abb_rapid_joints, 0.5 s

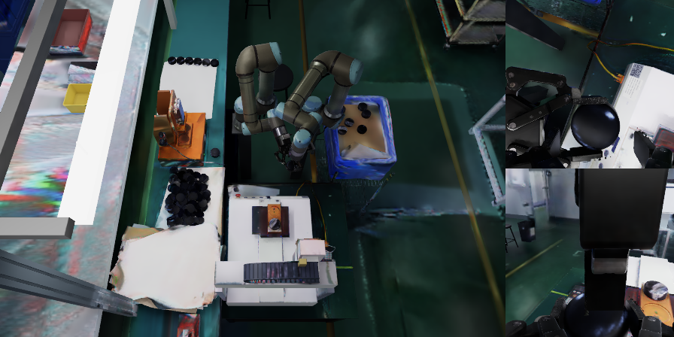R joints 102 -90 147 -217 -83 -182, 449 58 265, 88 32 -34, 34 -94 0, 61. L joints 58 -91 93 -88 -95 39, 454 59 307, -10 -4 -99, 93 34 -11, 75. Camera 1319 -154 1963, -45 0 -89, 0 100 0
T_ROB_R: MoveAbsJ [102.4,-89.9,147.0,-217.2,-82.8,-182.1], vmax, fine, tool0;
T_ROB_R: g_MoveTo 61.2;
T_ROB_L: MoveAbsJ [58.2,-91.1,93.0,-88.5,-95.3,39.1], vmax, fine, tool0;
T_ROB_L: g_MoveTo 74.9;

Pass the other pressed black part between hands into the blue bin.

T_ROB_R: g_MoveTo 48.5;
T_ROB_L: MoveAbsJ [57.9,-91.1,99.1,-94.5,-95.4,38.8], vmax, fine, tool0;
T_ROB_L: g_MoveTo 71.7;
